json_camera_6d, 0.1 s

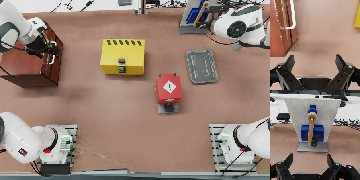R 433 -404 983, 3 -45 89, 100 -2 -5, 88. L -449 -172 856, 5 32 95, 100 -2 -5, 88. Camera 1038, -5 -32 -95
{"right": {"position": [0.433, -0.404, 0.983], "rotation": [-0.043, -0.893, -0.449, 0.999, -0.024, -0.049], "gripper": 0.088}, "left": {"position": [-0.449, -0.172, 0.856], "rotation": [-0.004, -0.948, 0.318, 0.999, -0.019, -0.046], "gripper": 0.088}}

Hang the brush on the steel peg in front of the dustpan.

{"right": {"position": [0.432, -0.404, 0.984], "rotation": [-0.042, -0.894, -0.446, 0.999, -0.024, -0.046], "gripper": 0.088}, "left": {"position": [-0.449, -0.172, 0.856], "rotation": [-0.003, -0.948, 0.318, 0.999, -0.019, -0.045], "gripper": 0.088}}
